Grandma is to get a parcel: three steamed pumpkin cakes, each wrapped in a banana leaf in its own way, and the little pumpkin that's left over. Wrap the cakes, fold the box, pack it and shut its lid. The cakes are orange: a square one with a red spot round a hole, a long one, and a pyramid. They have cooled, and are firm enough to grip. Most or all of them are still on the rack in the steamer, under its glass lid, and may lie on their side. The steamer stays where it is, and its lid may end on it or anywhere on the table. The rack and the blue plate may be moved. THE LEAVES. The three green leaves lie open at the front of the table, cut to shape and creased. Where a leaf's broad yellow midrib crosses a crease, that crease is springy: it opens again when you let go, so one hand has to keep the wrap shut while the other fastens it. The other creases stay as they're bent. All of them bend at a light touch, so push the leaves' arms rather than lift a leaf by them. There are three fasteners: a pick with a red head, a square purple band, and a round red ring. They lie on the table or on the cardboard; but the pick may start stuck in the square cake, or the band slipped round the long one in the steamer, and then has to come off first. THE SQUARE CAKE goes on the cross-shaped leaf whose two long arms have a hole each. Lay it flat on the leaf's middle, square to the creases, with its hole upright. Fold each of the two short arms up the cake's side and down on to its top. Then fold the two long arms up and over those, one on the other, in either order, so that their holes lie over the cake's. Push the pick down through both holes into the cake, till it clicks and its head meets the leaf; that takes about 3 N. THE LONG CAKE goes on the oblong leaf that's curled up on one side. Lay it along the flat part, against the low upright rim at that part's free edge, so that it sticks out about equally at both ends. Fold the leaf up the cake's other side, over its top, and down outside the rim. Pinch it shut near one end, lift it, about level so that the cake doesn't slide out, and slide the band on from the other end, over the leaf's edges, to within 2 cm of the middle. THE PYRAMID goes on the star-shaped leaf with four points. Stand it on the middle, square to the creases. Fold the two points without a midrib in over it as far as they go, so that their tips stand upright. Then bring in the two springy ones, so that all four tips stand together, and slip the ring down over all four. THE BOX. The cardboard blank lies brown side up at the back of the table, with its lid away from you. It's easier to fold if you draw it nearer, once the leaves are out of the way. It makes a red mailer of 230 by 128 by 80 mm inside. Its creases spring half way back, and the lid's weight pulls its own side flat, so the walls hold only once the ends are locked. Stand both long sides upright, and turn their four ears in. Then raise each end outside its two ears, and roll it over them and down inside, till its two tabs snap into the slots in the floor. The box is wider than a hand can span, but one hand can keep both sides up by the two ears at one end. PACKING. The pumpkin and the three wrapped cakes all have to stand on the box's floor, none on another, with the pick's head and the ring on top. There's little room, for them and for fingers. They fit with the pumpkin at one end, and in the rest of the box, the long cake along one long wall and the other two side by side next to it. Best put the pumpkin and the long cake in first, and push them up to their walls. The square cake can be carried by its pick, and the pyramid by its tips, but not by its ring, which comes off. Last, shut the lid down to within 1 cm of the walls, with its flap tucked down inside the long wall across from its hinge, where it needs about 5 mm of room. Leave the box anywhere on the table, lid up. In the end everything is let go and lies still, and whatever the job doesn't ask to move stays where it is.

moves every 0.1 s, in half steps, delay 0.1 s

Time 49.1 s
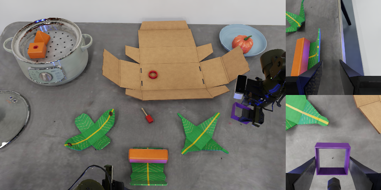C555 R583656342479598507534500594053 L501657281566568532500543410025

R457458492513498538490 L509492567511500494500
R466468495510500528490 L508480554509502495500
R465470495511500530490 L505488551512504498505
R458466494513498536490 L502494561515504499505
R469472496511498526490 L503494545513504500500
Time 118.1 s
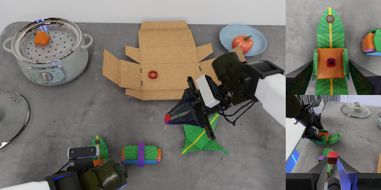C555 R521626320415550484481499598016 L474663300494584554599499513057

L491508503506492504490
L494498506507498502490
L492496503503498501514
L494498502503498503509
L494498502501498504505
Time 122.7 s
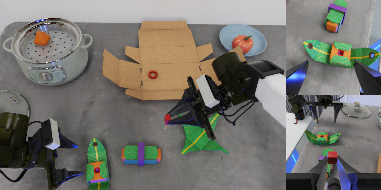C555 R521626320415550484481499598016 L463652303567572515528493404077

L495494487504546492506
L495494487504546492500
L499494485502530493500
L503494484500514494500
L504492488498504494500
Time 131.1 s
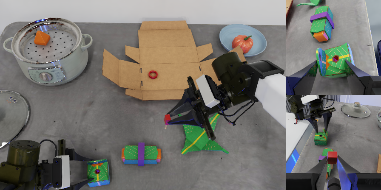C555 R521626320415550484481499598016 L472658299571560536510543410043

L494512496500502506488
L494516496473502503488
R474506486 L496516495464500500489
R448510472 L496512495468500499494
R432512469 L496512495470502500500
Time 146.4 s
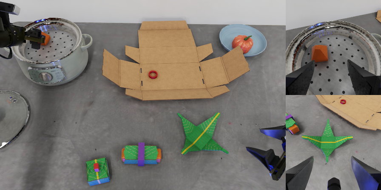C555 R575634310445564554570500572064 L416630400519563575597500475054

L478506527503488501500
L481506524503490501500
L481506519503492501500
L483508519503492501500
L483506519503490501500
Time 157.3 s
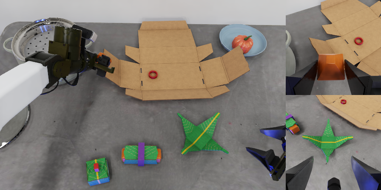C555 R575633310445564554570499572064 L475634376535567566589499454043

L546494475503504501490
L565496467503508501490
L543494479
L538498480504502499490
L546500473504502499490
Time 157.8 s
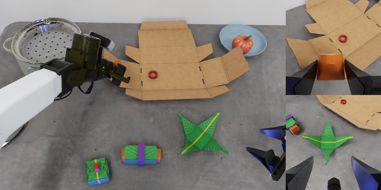C555 R575633310445564554570499572064 L486635369538568563586499449043

L564500465504506499490
L543494479
L538496482506500498490
L546502475506500498490
L564506465506504498490
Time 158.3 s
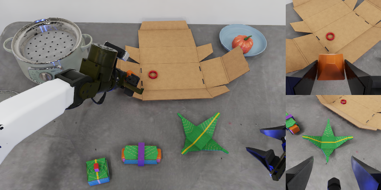C555 R575633310445564554570499572064 L497637361541568561584499445043

L543498479506502498490
L538498482506500498490
L543506477506500498490
L560512464506504498490
L541506479
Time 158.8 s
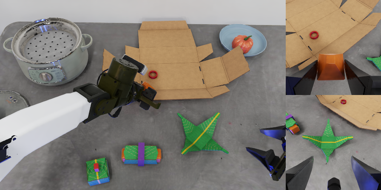C555 R575633310445564554570499572064 L509641352544568559581499441043

L538504482506502498490
L547506477506502498490
L561514464504504499490
L543508477
L538506480504500499490
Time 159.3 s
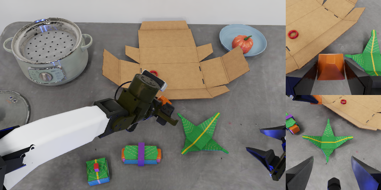C555 R575633310445564554570499572064 L521645344548568556577499436043

L545508476506500498490
L561512464505504496490
L543504479505502496490
L540504482505500496490
L547506477506500498490
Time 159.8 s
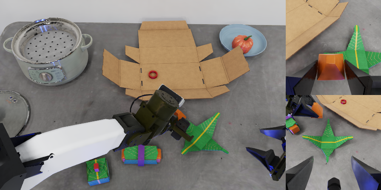C555 R575633310445564554570499572064 L532649336550568554574499433043

L558510467504504499490
L543506477
L531502487505498496490
L528502490505498496490
L531502487
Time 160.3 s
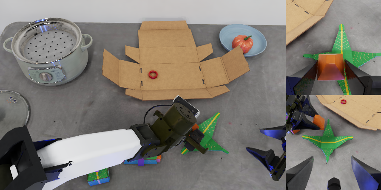C555 R575633310445564554570499572064 L542652328552568552571499430043

L528500488
L521498495503498497490
L516498498
L515498499504500499490
L516498497
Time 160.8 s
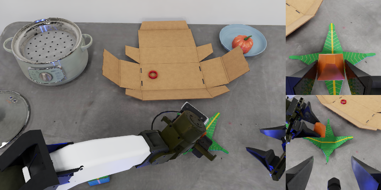C555 R575633310445564554570499572064 L546654325553568551570499429043

L515498495
L513500495
L509498501
L506496504
L502494506505496496490
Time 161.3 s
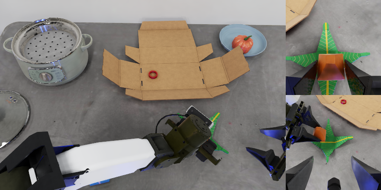C555 R575633310445564554570499572064 L549654324553568551569499428043

L502494506
L502494506
L505490507
L504492505
L502492506
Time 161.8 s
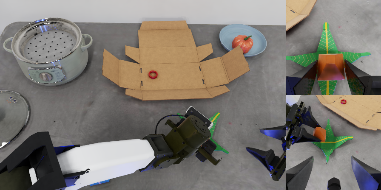C555 R575633310445564554570499572064 L548655324554567551570499428043

L502492506
L502492506
L505490507
L505490507
L504492505
L501496504
L501496504
hold
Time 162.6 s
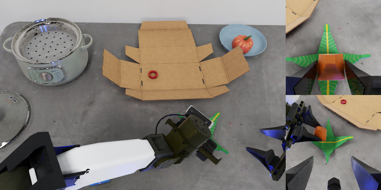C555 R575633310445564554570499572064 L549654324554566552570499429043

hold
hold
hold
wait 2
L508526512
L516552526498496501490
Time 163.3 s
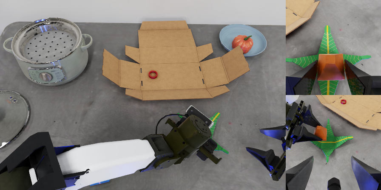C555 R575633310445564554570499572064 L549654325554565553571499429043

L514554527
L508544523
L511534519
L510534516
L505534509
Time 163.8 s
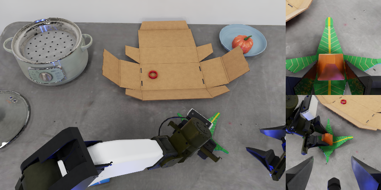C555 R575633310445564554570499572064 L552666329552566554572499431043

L504518505
L503504503
L498502501500500500514
L498504501500500500513
L498502501500500500510
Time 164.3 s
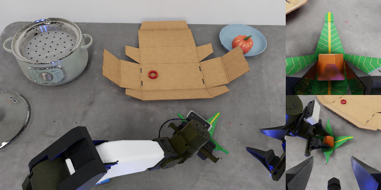C555 R575633310445564554570499572064 L553669330553566554572499431048

hold
L498504501
L498504501
L498504501
L488484489
L476464479
L470454474497506499500
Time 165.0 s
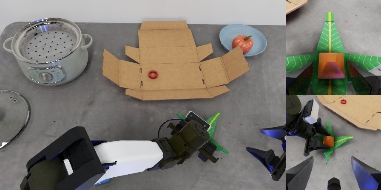C555 R575633310445564554570499572064 L551667329552566554572499431054

L469460477494514496500
L464476481491524493500
L463482485488532491500
L468482488490534489500
L476482487492530488500
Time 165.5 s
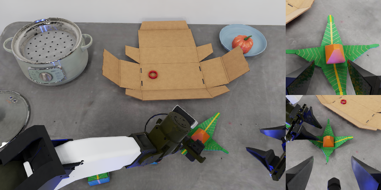C555 R575633310445564554570499572064 L542659325564565541561489421054

L482486485494526489500
L490490491498518494500
L491490493498514494500
L488490491496514495500
L487490492496514495500
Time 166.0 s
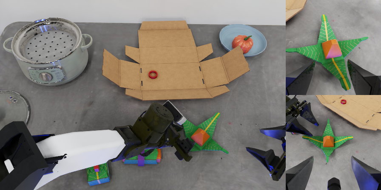C555 R575633310445564554570499572064 L539657324572563530550483415054

L488490491496516495500
L486492490496516495500
L488494491497514497500
L493496492497508499500
L497498492
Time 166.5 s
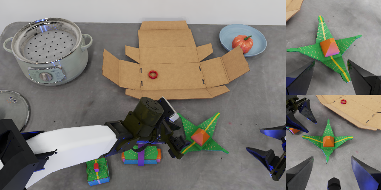C555 R575633310445564554570499572064 L536655323577560523542480412054

L498498494
L498500494
L498500494
L498500494
L499500496
L499500496
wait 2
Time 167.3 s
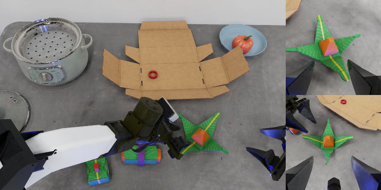C555 R575633310445564554570499572064 L536655323577560522541479411054

hold
hold
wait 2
L496524514494510494500
L493548530488518489500
L494546525490516491500
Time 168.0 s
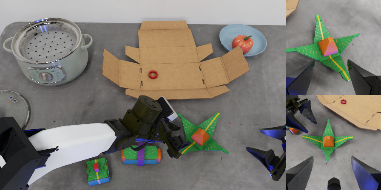C555 R575633310445564554570499572064 L536657324579559517537476410054

L506540517488512489507
L518538515487510486507
L523530524490510489507
L528514526495510493500
L524498513499508496500
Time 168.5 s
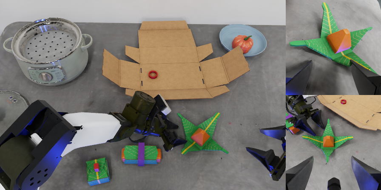C555 R575633310445564554570499572064 L539666331585553504526465410063

L506504500
L502504495510504509500
L508498493524506515500
L515492488532508519507
L519490487536508517507
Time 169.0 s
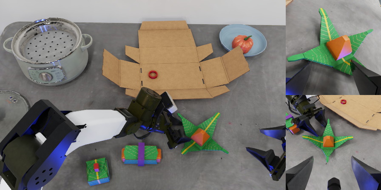C555 R575633310445564554570499572064 L541665331582557505524474406065

L523494481534506518510
L529496475534504518507
L536504470533496516507
L536510470532488514500
L528512484528478514506
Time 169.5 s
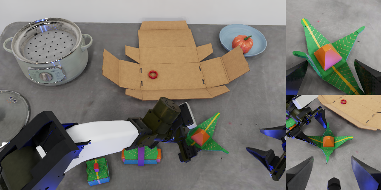C555 R575633310445564554570499572064 L548664325574564519522503403078

L520510495524472513500
L512510504521466512505
L510514505519464512500
L506510504511476507500
L499506504503488503500
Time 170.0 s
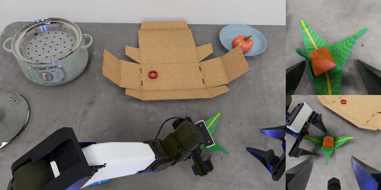C555 R575633310445564554570499572064 L552666323561565545539525411086

L502506506499482498500
L507508508501468497500
L509508507501460496500
L508508506501460496500
L500508506501472497500
